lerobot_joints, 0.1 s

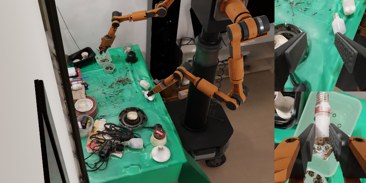R joints 129 -87 -71 -38 -26 56 54, 583 -477 81, 29 -32 -90, -86 -50 -10, 21. L joints -78 -82 140 -113 -3 65 12, 345 91 173, 29 -50 -82, -87 -50 0, 45. Torso joints 104. Base. Camera 703 1500 1616, -13 -70 -70, -98 19 0
{"right_j1.pos": 129.5, "right_j2.pos": -87.0, "right_j3.pos": -71.3, "right_j4.pos": -38.1, "right_j5.pos": -26.4, "right_j6.pos": 56.2, "right_j7.pos": 53.9, "right_grip.pos": 29, "left_j1.pos": -78.3, "left_j2.pos": -81.7, "left_j3.pos": 139.8, "left_j4.pos": -112.9, "left_j5.pos": -2.8, "left_j6.pos": 64.8, "left_j7.pos": 11.6, "left_grip.pos": 62, "t1.pos": 104.3, "forward.pos": 0.0, "left.pos": 0.0, "turn_left.pos": 0.0}

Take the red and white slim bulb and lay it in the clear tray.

{"right_j1.pos": 130.4, "right_j2.pos": -86.4, "right_j3.pos": -71.4, "right_j4.pos": -33.6, "right_j5.pos": -26.9, "right_j6.pos": 53.1, "right_j7.pos": 55.4, "right_grip.pos": 20, "left_j1.pos": -78.3, "left_j2.pos": -81.7, "left_j3.pos": 139.8, "left_j4.pos": -112.9, "left_j5.pos": -2.8, "left_j6.pos": 64.8, "left_j7.pos": 11.6, "left_grip.pos": 63, "t1.pos": 104.3, "forward.pos": 0.0, "left.pos": 0.0, "turn_left.pos": 0.0}
